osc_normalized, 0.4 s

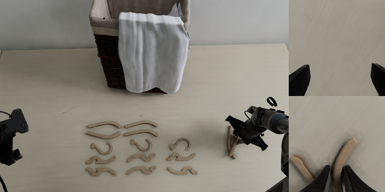R 269 -374 12, 0 0 -100, -72 -69 0, 17. L 205 427 124, 2 2 -100, -84 -54 -2, 80. Camera -2 3 855, 48 -1 -88, 0 -100 1

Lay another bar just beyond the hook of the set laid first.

[0.002, -0.003, 0.008, -0.010, -0.004, 0.001, 1.00, 0.000, 0.000, 0.000, 0.000, 0.000, 0.000, -0.61]
